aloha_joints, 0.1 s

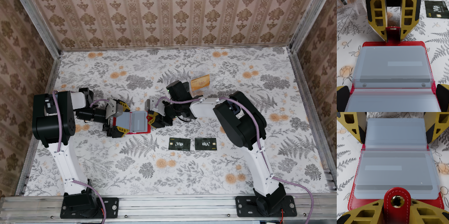R joints 38 129 79 1 -43 -38, 342 98 20, -3 83 -56, 100 4 0, 21. L joints 7 120 66 -43 62 99, 339 201 25, 4 -88 -47, -100 -5 0, 93. Camera -162 -1 947, 50 3 -86, 0 -100 -3
[0.123, 2.094, 1.149, -0.757, 1.076, 1.729, 0.99, 0.656, 2.251, 1.382, 0.019, -0.744, -0.656, 0.22]

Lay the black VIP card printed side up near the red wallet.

[0.111, 2.099, 1.129, -0.724, 1.080, 1.708, 1.00, 0.656, 2.251, 1.382, 0.019, -0.744, -0.656, 0.12]
